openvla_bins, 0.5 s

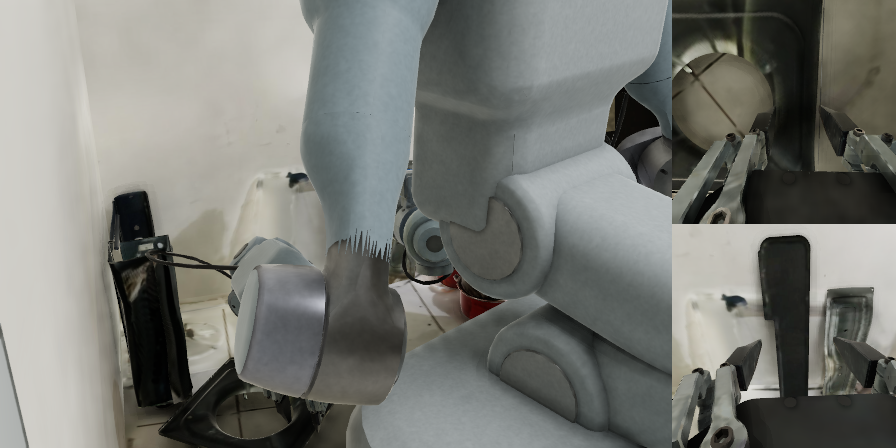R 65 -46 1367, -29 -21 93, 96 -12 27, 77. L -48 294 1050, 11 78 62, 92 16 -36, 45. Camera 762, 0 -91 -42

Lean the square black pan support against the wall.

128 128 128 128 128 128 196 128 126 128 129 128 128 0
